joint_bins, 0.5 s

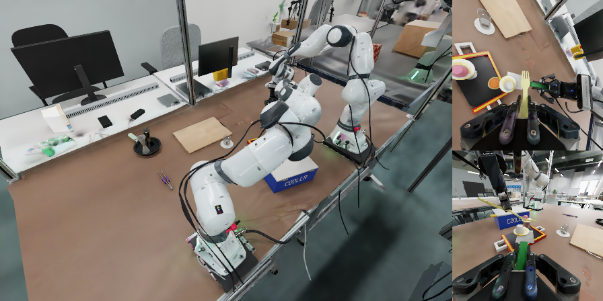R joints -17 32 23 -119 43 101 -150, 396 -276 121, -55 75 -36, 80 60 3, 20. L joints -110 55 52 -78 -18 137 -120, 300 -239 204, 54 -16 -83, 61 -60 51, 15. Camera -352 753 964, 55 -46 -70, -64 -77 0

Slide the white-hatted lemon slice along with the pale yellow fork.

117 129 139 127 124 132 131 0 132 136 125 140 126 128 123 1
